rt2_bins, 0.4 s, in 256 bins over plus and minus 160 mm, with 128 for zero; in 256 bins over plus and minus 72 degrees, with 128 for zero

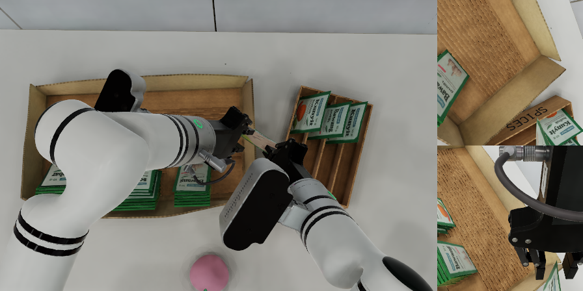R 440 -57 196, 57 22 -79, 77 -48 42, 2. L 459 -11 207, 23 -41 -88, 77 -48 42, 25. Camera 306 -3 863, 21 3 -98, 2 -100 -3

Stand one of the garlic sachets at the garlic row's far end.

0 128 128 128 128 128 128 255 130 124 120 128 128 127 229
